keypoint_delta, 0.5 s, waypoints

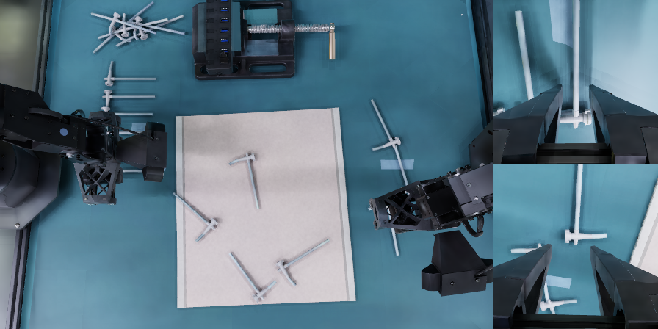R 235 698 76, 0 100 0, -99 0 -14, 30. L -265 766 166, -3 100 0, 0 0 -100, 19. Camera 784, -3 97 22, 100 3 0

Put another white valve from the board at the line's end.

R500500500504500501495500500 L505482500499500496501500505
